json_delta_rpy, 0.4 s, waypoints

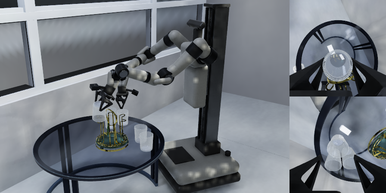R 443 -150 142, -1 0 -100, 42 91 0, 90. L 659 144 272, 55 -7 -83, 15 -97 18, 71. Camera 948 1706 901, -32 -88 -34, -94 34 0

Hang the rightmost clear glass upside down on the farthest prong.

{"right": {"position": {"x": 0.7, "y": 1.9, "z": -6.0}, "rotation": {"roll": 0.2, "pitch": -0.3, "yaw": 0.0}}, "left": {"position": {"x": 0.0, "y": 0.0, "z": -40.0}, "rotation": {"roll": 0.4, "pitch": 0.6, "yaw": 0.3}, "grip": 0.34}}
